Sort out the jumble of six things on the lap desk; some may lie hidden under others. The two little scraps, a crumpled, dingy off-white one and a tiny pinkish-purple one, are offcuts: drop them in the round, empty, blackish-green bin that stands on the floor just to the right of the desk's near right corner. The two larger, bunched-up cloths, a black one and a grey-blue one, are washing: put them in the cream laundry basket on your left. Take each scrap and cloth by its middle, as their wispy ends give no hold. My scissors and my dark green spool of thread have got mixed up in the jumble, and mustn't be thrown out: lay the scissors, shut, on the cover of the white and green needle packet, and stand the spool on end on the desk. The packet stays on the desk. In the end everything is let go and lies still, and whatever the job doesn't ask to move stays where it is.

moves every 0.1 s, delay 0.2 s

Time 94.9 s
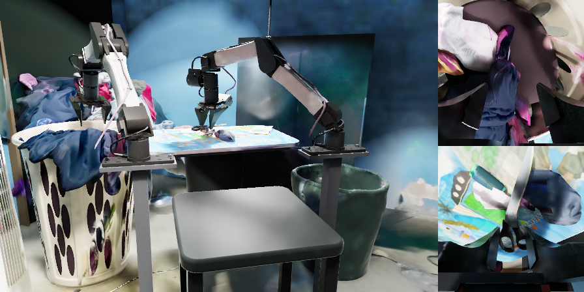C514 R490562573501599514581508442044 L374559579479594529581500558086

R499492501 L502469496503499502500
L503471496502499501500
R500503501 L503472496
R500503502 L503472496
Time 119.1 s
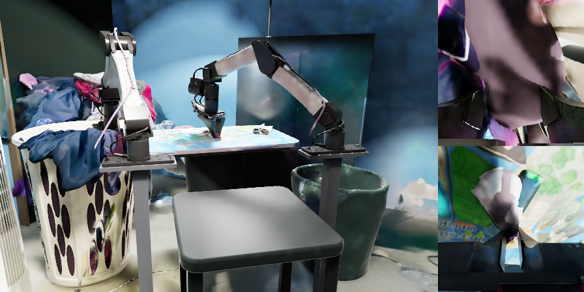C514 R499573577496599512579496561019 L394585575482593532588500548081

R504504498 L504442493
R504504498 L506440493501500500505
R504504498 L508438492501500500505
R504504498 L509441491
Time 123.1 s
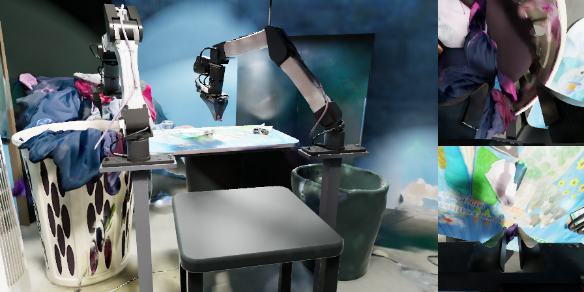C514 R500555577486597519579499561019 L398550571481592534588500548085

hold
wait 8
R511499500499500499500 L510502502499501498500
R522499499 L520502505498502497500
R535497499 L533502509498503496495
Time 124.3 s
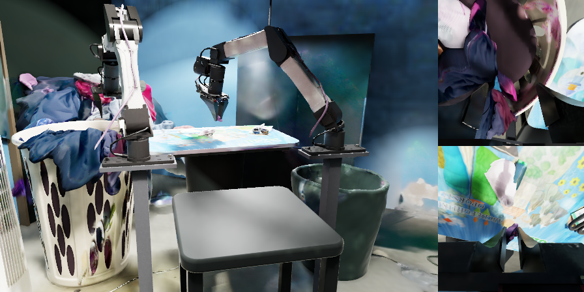C514 R500556577487597519579499561019 L398550571481592534588500548085

R541492503500500500500 L542501511497503495495
R537489506 L541500509497502495491
R535491506501497502500 L541499507496501494491
R537496503500496501500 L540497506496501494491
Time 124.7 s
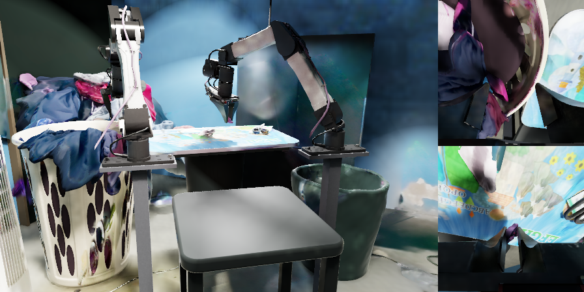C514 R512556575491598516581498558019 L407552575485593534590498543080

R537499502499496500500 L539495507497501495491
R538499502499496500500 L540495507497501494491
R539499502499495501500 L542495508497501494491
R537499502500495501500 L539495507497500494491
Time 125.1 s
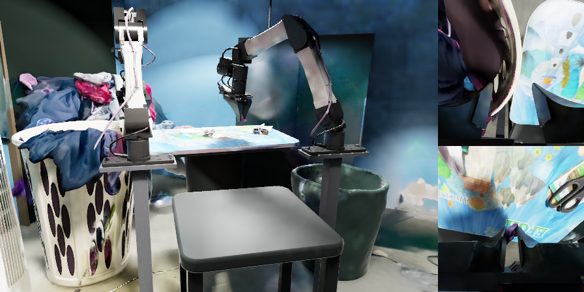C514 R525555575491598515582499557019 L420553578490594533592496540067

R538499502500495500500 L541495507496501494491
R538500502500495500500 L542495507496501494491
R536502501499495500500 L540495506496501494491
R539503501499495500500 L543495505496501493491
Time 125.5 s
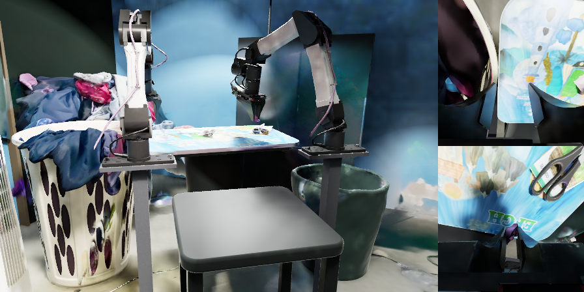C514 R540555574491599513582499557019 L433554583495595532593493537053

R539503501499495500500 L544496505495501493491
R538503500499494499500 L542495505495501493494
R538504500499494499500 L543496505495502493492
R539505500498494499500 L544496504495502493494
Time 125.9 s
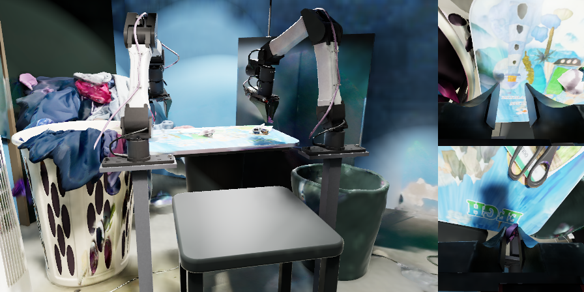C514 R552556574492599512583500556019 L444555586499595531593490534043

R538506500498494500500 L542496503495502493500
R540506500498494500500 L543496503495502493500
R540506499499493500500 L544497503494502493500
R538506499499493499500 L542496502494502493500
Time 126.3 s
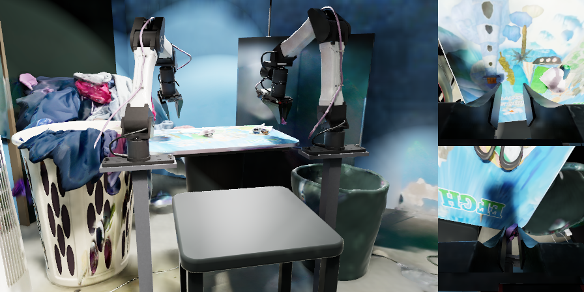C514 R567558573493599509583500556019 L458556591505596529594486530036

R538506499499493499500 L543497502494502493495
R540506499498493499500 L544497500493502493495
R539506499498494500500 L541497500493502493500
R532505499498494500500 L540497499493502493500
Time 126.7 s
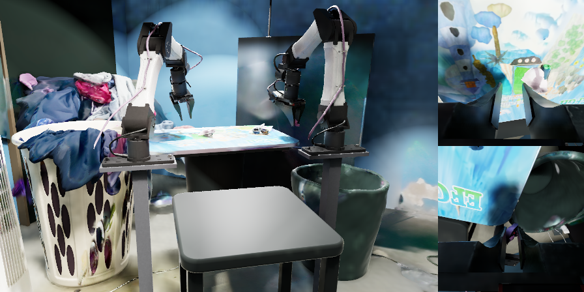C514 R579560573494599508583500556019 L469556594509596528595483527034

R522504499499493500500 L536497497493502494500
R515503499499493500500 L532497496493501495500
R512503499499493500500 L527497494493501495500
R511502499499495500500 L521496492493501496500
